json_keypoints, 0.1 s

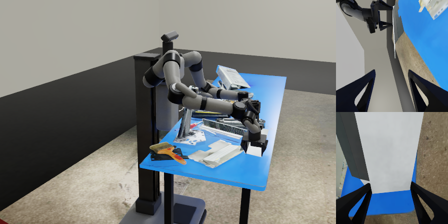R 564 -288 81, 4 22 -97, 100 -8 2, 71. L 545 5 155, 44 -87 -24, -4 25 -97, 63. Base. Camera 665 -1828 830, -31 89 -34, 94 33 0
{"right": {"points": [559.6, -314.7, 197.8, 519.4, -284.9, 79.7, 609.6, -291.9, 81.9]}, "left": {"points": [492.3, 109.0, 183.7, 543.4, 15.4, 114.8, 546.7, -5.2, 195.2]}, "base": [0.0, 0.0, 0.000]}

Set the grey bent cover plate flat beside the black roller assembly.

{"right": {"points": [558.9, -310.4, 197.6, 539.1, -280.8, 80.3, 589.2, -285.2, 81.5]}, "left": {"points": [492.9, 100.9, 183.2, 544.1, 7.2, 114.5, 547.4, -13.2, 194.6]}, "base": [-0.1, 0.0, -0.001]}
